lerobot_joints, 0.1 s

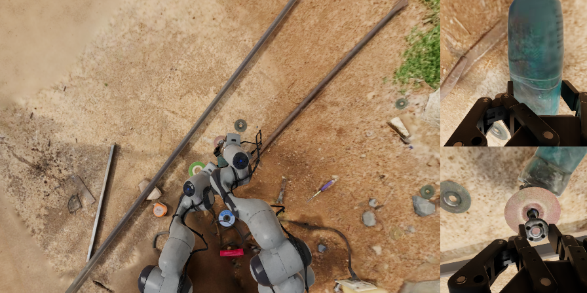R joints -1 23 2 -115 13 158 -26, 689 -288 135, 34 9 -94, -24 97 1, 33. L joints -30 49 -14 -89 -32 158 7, 571 -246 40, 7 -54 -84, 31 81 -50, 64. Camera 609 -252 1548, 5 -2 -100, -39 -92 0
{"right_j1.pos": -0.6, "right_j2.pos": 23.5, "right_j3.pos": 1.7, "right_j4.pos": -115.1, "right_j5.pos": 13.2, "right_j6.pos": 158.1, "right_j7.pos": -25.6, "right_grip.pos": 37, "left_j1.pos": -29.6, "left_j2.pos": 49.2, "left_j3.pos": -14.4, "left_j4.pos": -89.1, "left_j5.pos": -32.4, "left_j6.pos": 158.2, "left_j7.pos": 6.7, "left_grip.pos": 72}

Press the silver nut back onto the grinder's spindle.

{"right_j1.pos": -0.7, "right_j2.pos": 23.3, "right_j3.pos": 1.7, "right_j4.pos": -115.6, "right_j5.pos": 13.4, "right_j6.pos": 158.4, "right_j7.pos": -25.9, "right_grip.pos": 0, "left_j1.pos": -29.6, "left_j2.pos": 49.2, "left_j3.pos": -14.4, "left_j4.pos": -89.1, "left_j5.pos": -32.4, "left_j6.pos": 158.2, "left_j7.pos": 6.8, "left_grip.pos": 26}
